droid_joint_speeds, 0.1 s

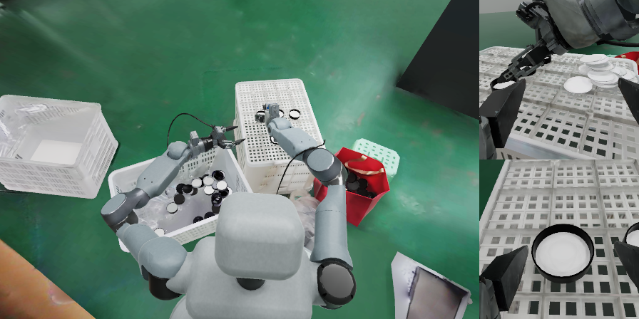R joints -153 -84 81 39 129 -10 11, 873 -44 397, 79 19 -58, 24 -97 1, 75. L joints 13 -46 29 -71 -60 -6 38, 668 66 482, 50 -86 -7, -86 -51 0, 78. Camera -137 33 1496, 54 2 -84, 8 -100 2

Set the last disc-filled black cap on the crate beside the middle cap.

[0.64, 0.77, -0.03, 1.38, -0.01, 0.18, 0.34, 0.25, 0.00, 0.00, 0.00, 0.00, 0.00, 0.00, 0.00, 0.23]
